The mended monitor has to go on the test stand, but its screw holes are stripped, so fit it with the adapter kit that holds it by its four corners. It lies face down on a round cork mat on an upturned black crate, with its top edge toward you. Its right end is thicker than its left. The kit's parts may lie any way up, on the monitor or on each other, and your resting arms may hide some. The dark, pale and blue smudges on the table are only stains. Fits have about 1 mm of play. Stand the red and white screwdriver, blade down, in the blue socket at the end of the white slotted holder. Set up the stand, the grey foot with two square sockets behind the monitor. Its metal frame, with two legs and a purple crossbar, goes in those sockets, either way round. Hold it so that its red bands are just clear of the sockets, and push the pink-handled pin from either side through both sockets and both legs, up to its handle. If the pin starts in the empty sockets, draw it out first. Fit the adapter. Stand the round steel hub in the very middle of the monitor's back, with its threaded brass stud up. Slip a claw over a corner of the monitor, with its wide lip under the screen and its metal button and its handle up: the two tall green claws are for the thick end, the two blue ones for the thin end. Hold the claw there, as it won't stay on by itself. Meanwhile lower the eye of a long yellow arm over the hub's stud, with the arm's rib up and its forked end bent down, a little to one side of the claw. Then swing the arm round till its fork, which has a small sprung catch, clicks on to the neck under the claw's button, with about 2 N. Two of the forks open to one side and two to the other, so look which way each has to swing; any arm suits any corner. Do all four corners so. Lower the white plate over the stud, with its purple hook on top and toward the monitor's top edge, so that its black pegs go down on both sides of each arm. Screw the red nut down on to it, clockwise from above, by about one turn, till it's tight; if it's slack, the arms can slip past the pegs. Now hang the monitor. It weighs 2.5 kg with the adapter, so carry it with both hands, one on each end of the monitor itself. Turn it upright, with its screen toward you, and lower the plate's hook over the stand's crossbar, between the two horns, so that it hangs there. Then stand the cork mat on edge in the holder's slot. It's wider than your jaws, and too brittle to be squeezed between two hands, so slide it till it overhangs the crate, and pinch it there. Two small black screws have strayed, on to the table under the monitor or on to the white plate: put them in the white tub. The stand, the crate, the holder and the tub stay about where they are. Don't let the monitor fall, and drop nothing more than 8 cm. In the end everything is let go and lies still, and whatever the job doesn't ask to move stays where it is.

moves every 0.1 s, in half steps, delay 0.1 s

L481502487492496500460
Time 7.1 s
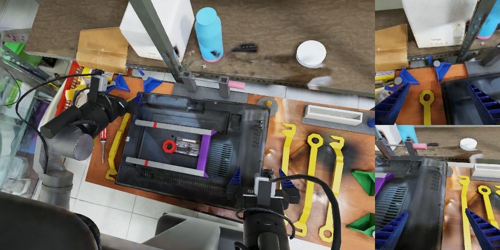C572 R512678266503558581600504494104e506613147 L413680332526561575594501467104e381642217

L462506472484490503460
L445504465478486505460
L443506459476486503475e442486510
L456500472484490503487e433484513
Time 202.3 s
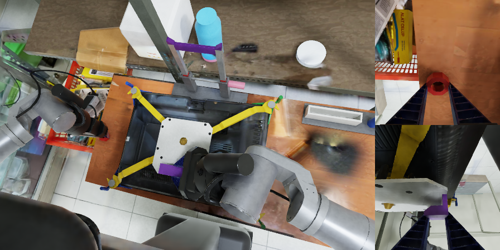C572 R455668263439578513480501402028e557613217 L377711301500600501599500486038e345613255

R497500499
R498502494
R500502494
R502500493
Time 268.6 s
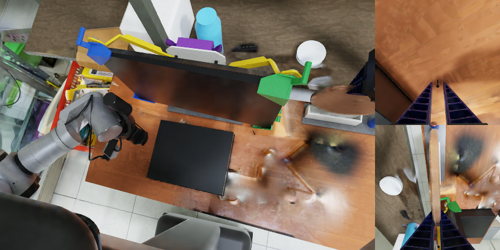C572 R566658308483598505476501403011e555583246 L416712300500600500423499564021e364627258

hold
hold
hold
hold
L500500500500500500480
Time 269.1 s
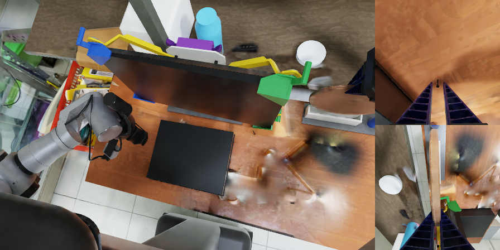C572 R565658308483598505477501403011e555583246 L416712300500600500423499564021e364627258

L500500500500500500480
L500500500500500500492
hold
R502512499 L500482500
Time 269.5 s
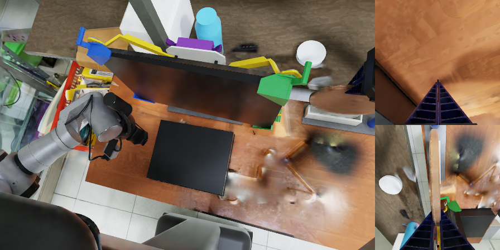C572 R565658308483598505477501403011e555583246 L416712300500600500423499564003e364627258

R503524501 L500464500
R502530499 L501456502
R503528497 L501458504
R503520497 L501472504
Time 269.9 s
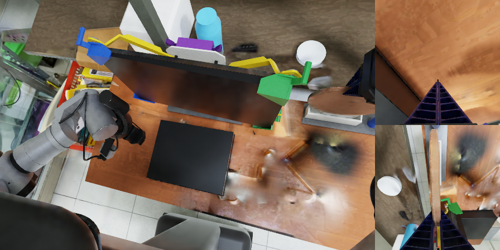C572 R565662309483598505477501403011e554585248 L415706299499600500423500564003e362626258

R502520499 L502486506
R502522499 L501494504
R501520497 L501496504
R503512497 L501496502
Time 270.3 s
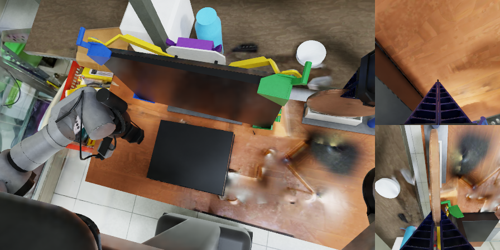C572 R565665309483598505477501403011e553586249 L415704300500600500423500564003e362625259

R501510497 L501496502
R502512499
R501514497
R502514499
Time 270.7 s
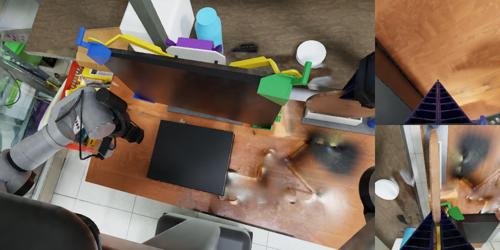C572 R566668309483598505477501403011e552587249 L415703300500600500423499564003e362625259

R502514499
R502508499
hold
hold
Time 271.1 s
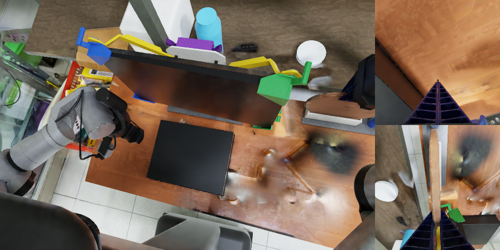C572 R566669308483598505477501403011e551588250 L415703300500600500423499564003e362625259

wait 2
R500502500500502500524
R500502500500502500524
R499500498500500500518
hold
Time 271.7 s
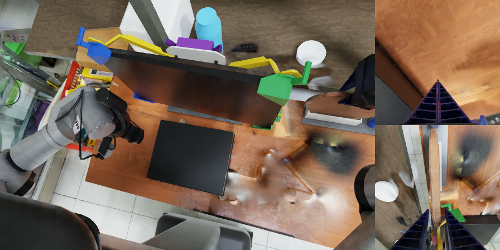C572 R566670309483598505476501403032e551588250 L415703300500600500423499564003e362625259

hold
hold
hold
R504478499 L510492497501512497498
R508454498 L519484494503522495498
